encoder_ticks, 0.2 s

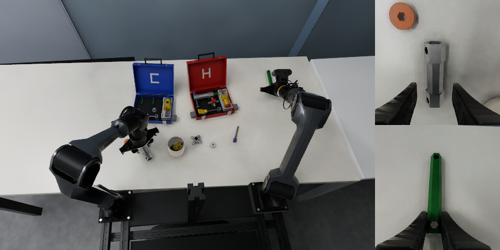R joints -21 130 -73 -69 -15 55, 518 -438 19, 71 -3 -70, -5 -100 0, 18. L joints -27 88 -49 3 60 -64, 212 189 52, -1 -1 -100, 52 -85 0, 42. Camera -153 26 922, 47 -3 -88, -5 -100 0
1805,3525,1216,1261,1872,2672,18,1744,3053,1488,2081,2725,1319,42

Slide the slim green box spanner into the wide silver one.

1805,3525,1216,1261,1872,2672,5,1745,3053,1489,2086,2726,1315,43
